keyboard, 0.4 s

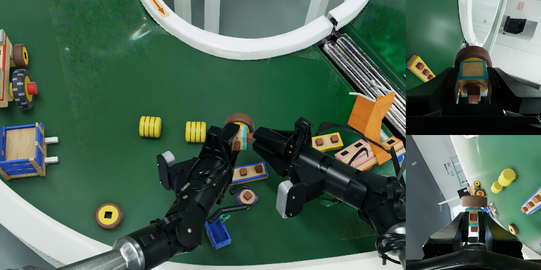R 95 851 401, -78 24 57, 1 93 -38, 13. L 55 855 406, 41 33 85, -4 -93 38, 31. Camera 1019, 0 90 43, 100 0 0

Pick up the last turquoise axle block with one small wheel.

R> d2 r1 z20 L> a2 w1 x31
